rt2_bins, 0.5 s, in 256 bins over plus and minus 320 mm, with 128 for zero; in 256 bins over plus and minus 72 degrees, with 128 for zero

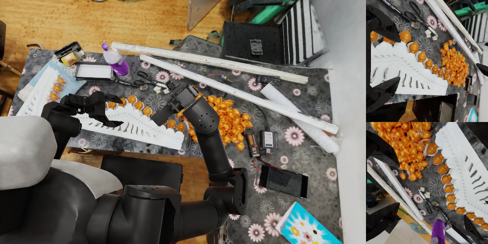R 444 -230 198, 41 18 -89, 56 72 41, 92. L 356 19 95, 15 -63 -77, -97 -24 0, 92. Camera 116 -305 1019, 24 4 -97, 13 -99 -1

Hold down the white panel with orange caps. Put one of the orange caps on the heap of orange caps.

0 94 120 95 102 148 172 0 128 128 128 128 128 128 0
